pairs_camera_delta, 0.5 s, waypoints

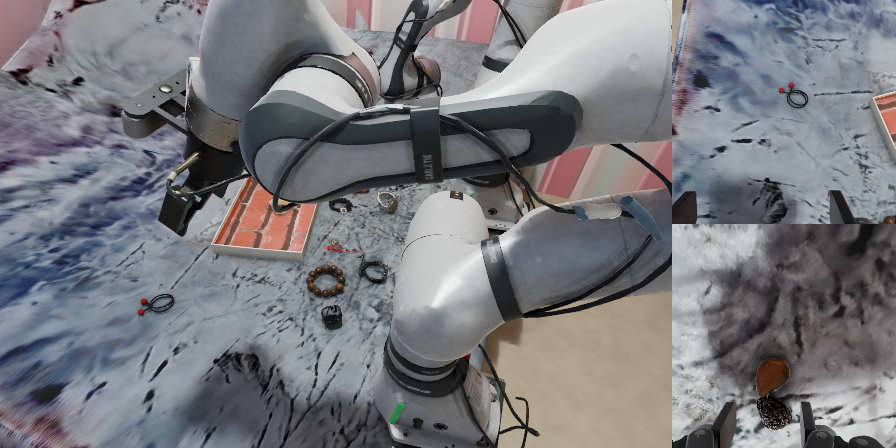R 194 -184 1311, 4 89 46, 98 -12 15, 48. L -199 -16 597, -42 54 73, 40 -61 68, 89. Camera 767, 0 -76 -66

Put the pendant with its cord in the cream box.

R: position x=-2 y=+5 z=+17 rotation rx=+2.1 ry=-1.5 rz=-1.0 grip=-1
